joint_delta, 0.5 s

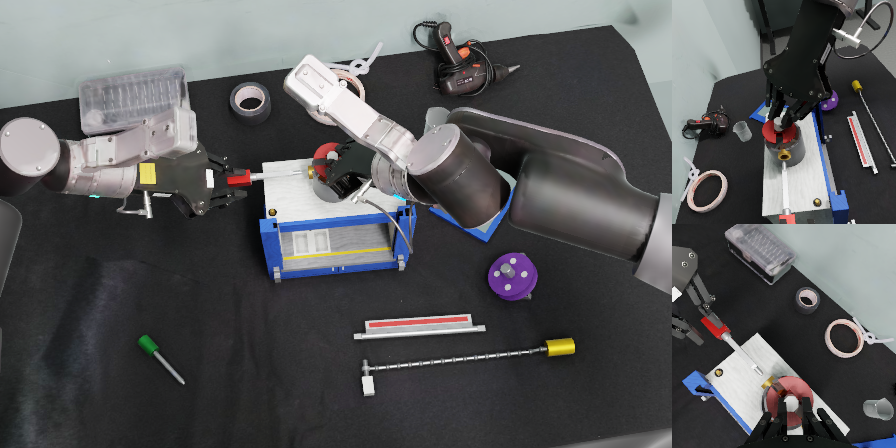R joints 92 30 -95 -90 101 44 -24, 567 -6 237, 56 36 -75, 66 -73 14, 12. L joints -68 35 64 -55 -32 -3 -73, 574 115 204, 10 -83 -55, -98 2 -20, 16. Camera 88 58 1110, 41 -6 -91, -14 -99 0

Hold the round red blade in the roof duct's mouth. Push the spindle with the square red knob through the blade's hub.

R491501494498490491502488 L475502559490460499529484
